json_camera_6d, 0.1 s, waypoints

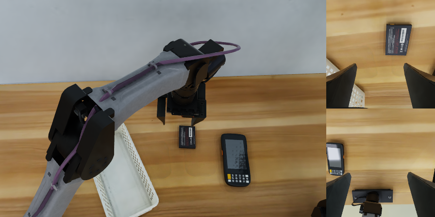R 408 -83 557, -6 8 100, 100 -3 6, 87. L 42 32 729, -5 35 94, 100 6 3, 73. Camera 723, 3 -54 -84
{"right": {"position": [0.408, -0.083, 0.557], "rotation": [-0.036, -0.996, 0.076, 0.998, -0.032, 0.062], "gripper": 0.087}, "left": {"position": [0.042, 0.032, 0.729], "rotation": [0.050, -0.935, 0.350, 0.998, 0.063, 0.027], "gripper": 0.073}}

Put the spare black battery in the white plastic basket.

{"right": {"position": [0.408, -0.083, 0.557], "rotation": [-0.036, -0.996, 0.076, 0.998, -0.032, 0.062], "gripper": 0.087}, "left": {"position": [0.064, 0.036, 0.739], "rotation": [0.033, -0.941, 0.338, 0.999, 0.046, 0.028], "gripper": 0.072}}
